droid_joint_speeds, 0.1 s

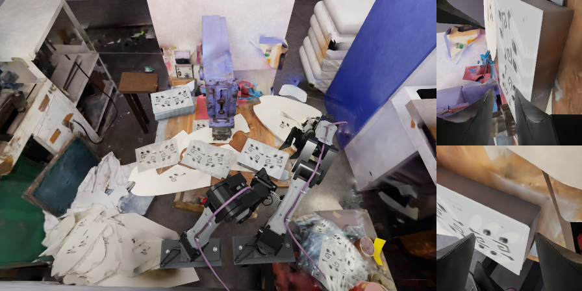R joints -34 142 115 -67 -32 -6, 398 -302 63, 24 47 -85, -42 -74 -53, 69. L joints -57 120 29 71 -16 81, 294 -176 81, 72 -62 -32, -28 17 -95, 23. Camera -93 26 1014, 50 -1 -87, -5 -100 -2

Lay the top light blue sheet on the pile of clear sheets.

[-0.04, 0.07, -0.01, 0.07, 0.00, -0.05, 0.22, -0.05, 0.20, 0.05, 0.17, -0.03, -0.01, 0.74]
